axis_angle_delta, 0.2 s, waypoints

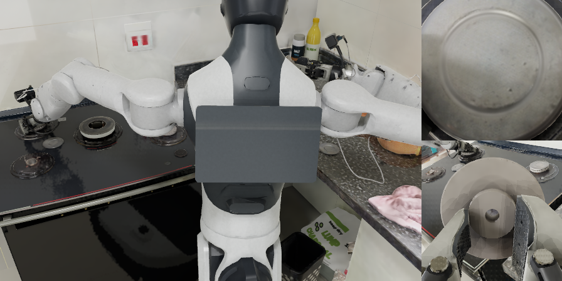R 312 -199 314, 42 91 7, 90 -40 -19, 28. L 512 762 3, 58 51 -64, 65 -76 -3, 94. Camera -937 144 856, 83 -4 -55, -5 -100 0

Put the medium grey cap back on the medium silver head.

right position: 0.0 0.0 0.1; rotation: -0.21 0.88 0.42 0.4; gripper: 0.0
left position: 0.0 0.0 0.5; rotation: -0.12 0.87 -0.48 0.7; gripper: 10.9
